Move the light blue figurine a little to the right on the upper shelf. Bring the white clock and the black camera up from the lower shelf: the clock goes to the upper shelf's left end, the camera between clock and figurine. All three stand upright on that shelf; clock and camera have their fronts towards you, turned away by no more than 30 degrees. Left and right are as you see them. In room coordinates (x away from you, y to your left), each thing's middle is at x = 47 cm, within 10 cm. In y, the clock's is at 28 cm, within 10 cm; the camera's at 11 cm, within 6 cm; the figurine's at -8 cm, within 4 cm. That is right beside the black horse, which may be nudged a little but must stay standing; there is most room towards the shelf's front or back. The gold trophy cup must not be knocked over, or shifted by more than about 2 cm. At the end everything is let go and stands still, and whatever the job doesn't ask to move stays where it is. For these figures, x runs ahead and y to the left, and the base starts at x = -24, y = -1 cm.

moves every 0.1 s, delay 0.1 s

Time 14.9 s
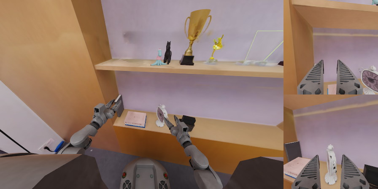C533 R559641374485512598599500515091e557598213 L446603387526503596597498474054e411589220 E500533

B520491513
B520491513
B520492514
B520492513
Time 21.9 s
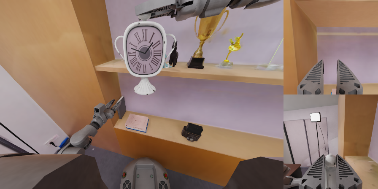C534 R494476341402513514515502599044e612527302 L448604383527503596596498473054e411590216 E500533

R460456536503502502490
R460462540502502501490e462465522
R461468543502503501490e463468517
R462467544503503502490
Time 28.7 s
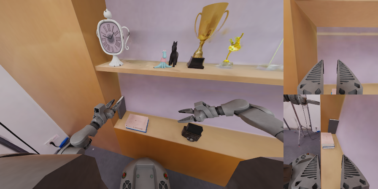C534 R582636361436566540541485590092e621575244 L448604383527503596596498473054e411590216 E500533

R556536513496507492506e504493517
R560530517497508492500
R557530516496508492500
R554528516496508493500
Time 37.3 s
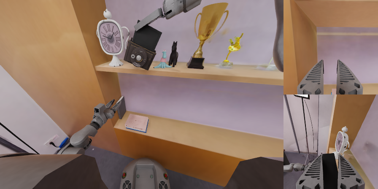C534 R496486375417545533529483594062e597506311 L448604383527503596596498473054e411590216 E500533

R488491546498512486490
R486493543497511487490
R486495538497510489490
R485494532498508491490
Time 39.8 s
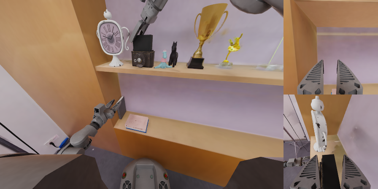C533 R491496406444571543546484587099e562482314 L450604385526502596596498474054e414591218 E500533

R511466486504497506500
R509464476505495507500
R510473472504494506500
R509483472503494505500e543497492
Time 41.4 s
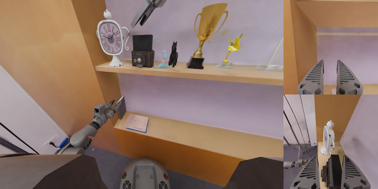C533 R495481393433561541539482590099e581479310 L450605385526503596596498474054e414591218 E500533

hold
hold
hold
hold
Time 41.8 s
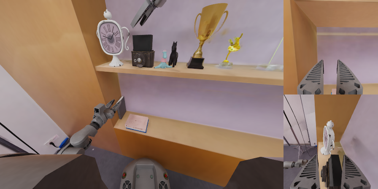C533 R495481393433561541539482590099e581479310 L450605385526503596596498474054e414591218 E500533

done
